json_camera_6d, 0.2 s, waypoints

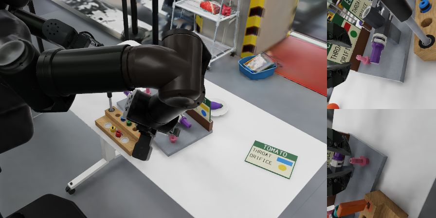R 21 79 1161, 26 25 93, -90 -28 33, 33. L -128 -124 1355, 72 43 55, -51 -21 83, 32. Camera 890, 1 -77 -64
{"right": {"position": [0.021, 0.079, 1.161], "rotation": [-0.344, 0.927, -0.152, -0.903, -0.282, 0.325], "gripper": 0.033}, "left": {"position": [-0.128, -0.124, 1.355], "rotation": [-0.471, 0.879, -0.071, -0.512, -0.207, 0.834], "gripper": 0.032}}

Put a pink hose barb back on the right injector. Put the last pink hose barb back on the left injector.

{"right": {"position": [0.027, 0.089, 1.165], "rotation": [-0.320, 0.939, -0.129, -0.911, -0.267, 0.316], "gripper": 0.032}, "left": {"position": [-0.114, -0.117, 1.367], "rotation": [-0.570, 0.821, 0.040, -0.465, -0.363, 0.808], "gripper": 0.032}}
